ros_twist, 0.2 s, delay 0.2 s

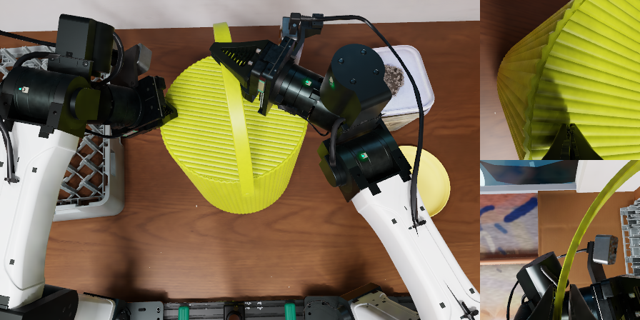R 360 3 462, 51 86 0, -2 1 -100, 8. L 343 92 322, 27 -53 -80, 6 -82 56, 0. Camera 66 -15 885, 32 -1 -95, -3 -100 0

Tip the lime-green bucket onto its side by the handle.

right_twist: {linear: {x: -0.007, y: 0.025, z: 0.002}, angular: {x: -0.16, y: -0.03, z: 0.03}}
right_gripper: {position: 0.000}
left_twist: {linear: {x: 0.000, y: -0.007, z: -0.042}, angular: {x: 0.04, y: 0.00, z: -0.20}}
left_gripper: {position: 0.000}
